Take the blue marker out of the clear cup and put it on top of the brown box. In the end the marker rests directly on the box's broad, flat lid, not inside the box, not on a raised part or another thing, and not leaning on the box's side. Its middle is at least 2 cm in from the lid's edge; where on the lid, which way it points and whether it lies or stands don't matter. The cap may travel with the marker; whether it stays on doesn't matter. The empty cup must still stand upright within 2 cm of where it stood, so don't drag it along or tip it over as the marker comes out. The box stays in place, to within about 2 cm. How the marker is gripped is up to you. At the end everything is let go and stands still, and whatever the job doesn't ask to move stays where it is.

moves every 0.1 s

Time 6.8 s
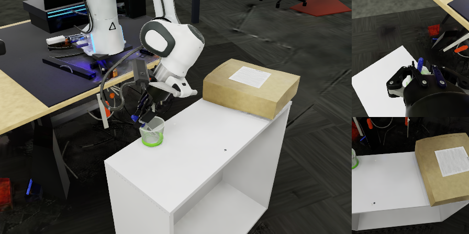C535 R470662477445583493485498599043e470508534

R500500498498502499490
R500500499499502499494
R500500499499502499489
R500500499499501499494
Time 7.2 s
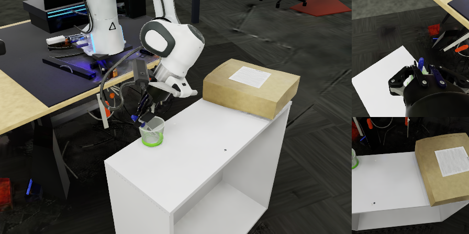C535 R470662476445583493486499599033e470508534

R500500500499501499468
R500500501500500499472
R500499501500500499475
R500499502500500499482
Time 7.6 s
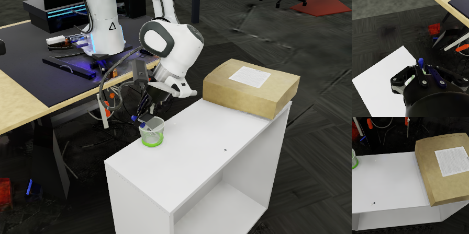C535 R470662476446584493487500599019e470508533

R500499502500500500482
R500499502500500500482
R500499503
R500499503
R500499503
R500499503
R497493502
R495487502
R491476501
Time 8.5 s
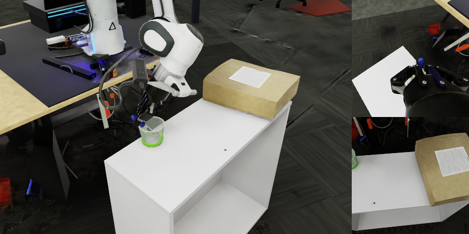C535 R470661476446584493487500599019e469507534

R489467499
R488455498
R486446499
R488443501
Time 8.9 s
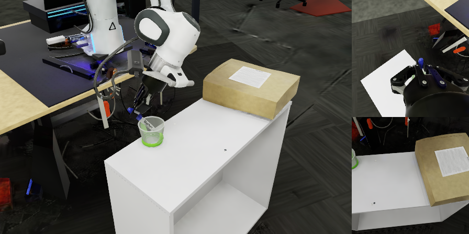C535 R468652475447584492488502599019e464501538

R490444503
R493459505503499501490
R495474507503499501490
R496487508504500501490
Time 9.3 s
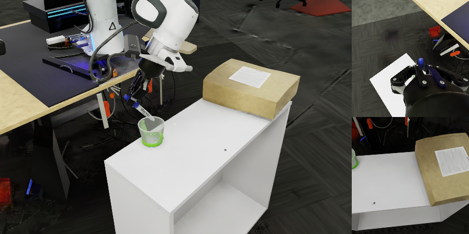C535 R466641474447584490487504599019e460494544

R496494507504500501490
R497495505504500501490
R498495504504500501490
R498495502503500501490
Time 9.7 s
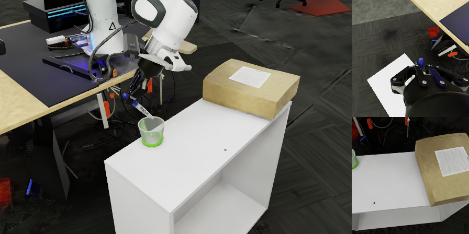C535 R465641476446584492487501599019e459494544

R500495500
R500496499
R501498498
R501499498
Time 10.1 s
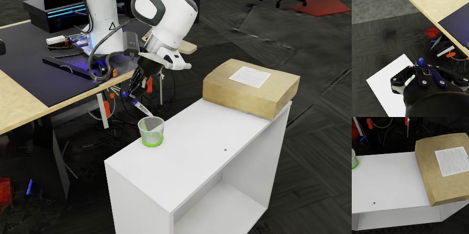C535 R465640476446584493487500599019e459493545

hold
hold
hold
hold
hold
hold
hold
R500502500
R500502500
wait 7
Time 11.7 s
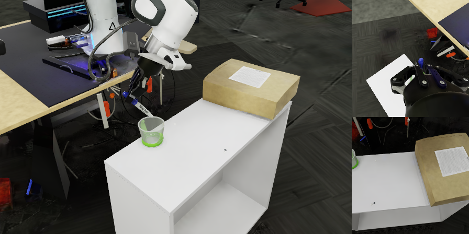C535 R465640476446584493487499599019e459493545

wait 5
R511499508500500497490
R522499516501500493490
R532498524501500490490
R538496529501500488490
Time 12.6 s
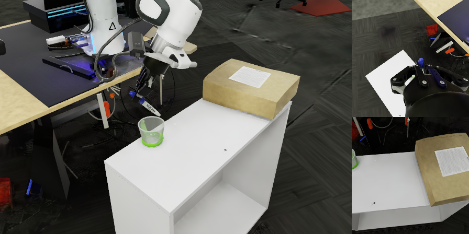C535 R472641479450586495487499599019e460493545

R535494530500499489490
R534493533500499489490
R533492534500499488490
R535493536500500488490
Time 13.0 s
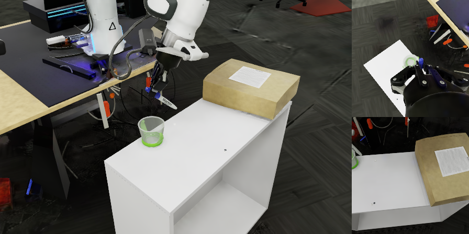C535 R484641487459591496487499599019e460492548

R523492528500500491490
R524493528500500491490
R527494529500500490490
R532495532500500489490
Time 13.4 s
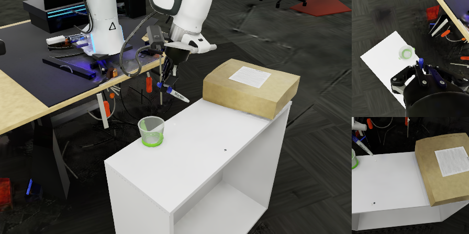C535 R494641494466594497487498599019e460490551

R523494526499500491490
R524494527499500491490
R526494528499501490490
R531495532499501489490
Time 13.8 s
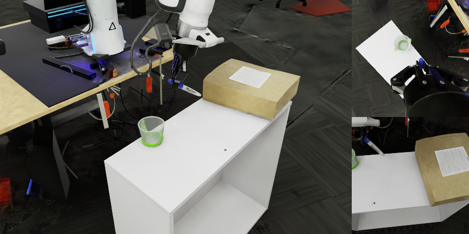C535 R503641501474597498486498599019e460489553

R523495526499501492490
R524495526499501492490
R526496527499501491490
R531496530499501489490
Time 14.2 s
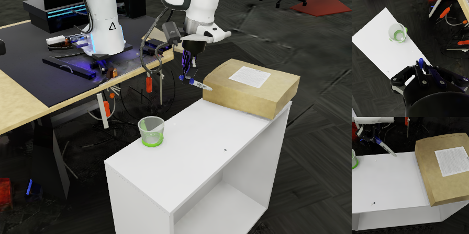C535 R513641508482598499486498599019e461489554

R522496525499501491490
R523497526499501491490
R525498526499501491490
R531498530500501489490
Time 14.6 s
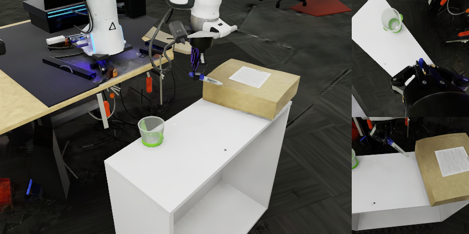C535 R522641516490599500486498599019e462489556

R523498524500501491490
R524501525500501491490
R526503525500502490490
R532505529500502488490
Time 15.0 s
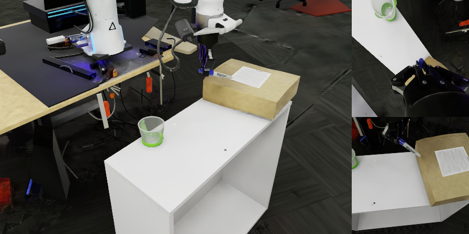C535 R531641523499600501486499599019e464489557

R524505523500502491490
R525507524500501490490
R527508524500501489490
R532509528501501487490
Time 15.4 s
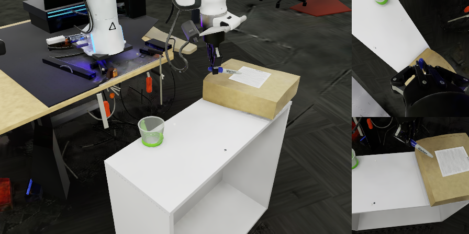C535 R540643529509600502486499599019e467491556

R523508523501501490490
R524509524501502491490
R527510523500502491490
R529511524500502492490
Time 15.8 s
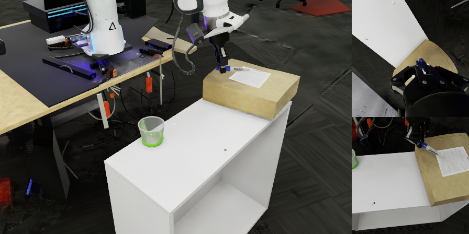C535 R548646537517598503486499599019e471494554

R533515526500501494490
R535518525500501496490
R528516517
R525519513
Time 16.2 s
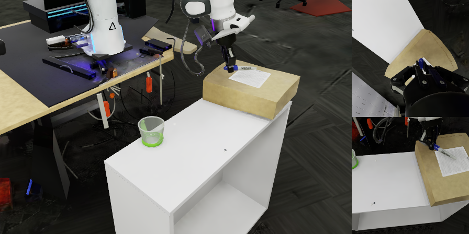C535 R557650545520598505486498599019e478498555

R523522510
R518525506
R515527504
R510524501
